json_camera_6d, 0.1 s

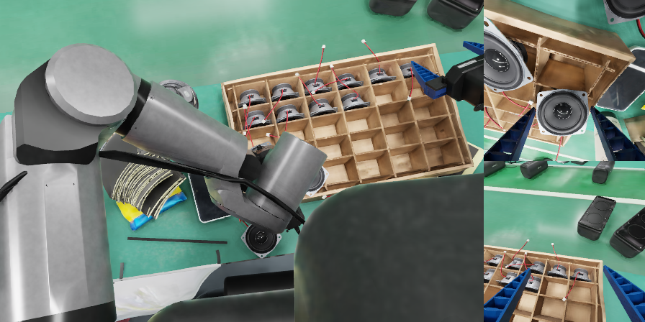R 352 -183 708, -30 -57 77, 93 -36 9, 101. L 39 -1 793, -2 -9 100, -88 47 3, 76. Camera 873, 0 -23 -97
{"right": {"position": [0.352, -0.183, 0.708], "rotation": [-0.227, -0.740, -0.634, 0.926, -0.365, 0.094], "gripper": 0.101}, "left": {"position": [0.039, -0.001, 0.793], "rotation": [0.473, 0.876, 0.090, -0.881, 0.473, 0.026], "gripper": 0.076}}

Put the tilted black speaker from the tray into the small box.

{"right": {"position": [0.352, -0.183, 0.708], "rotation": [-0.227, -0.740, -0.634, 0.926, -0.365, 0.094], "gripper": 0.101}, "left": {"position": [0.039, -0.001, 0.793], "rotation": [0.467, 0.880, 0.090, -0.884, 0.466, 0.027], "gripper": 0.050}}
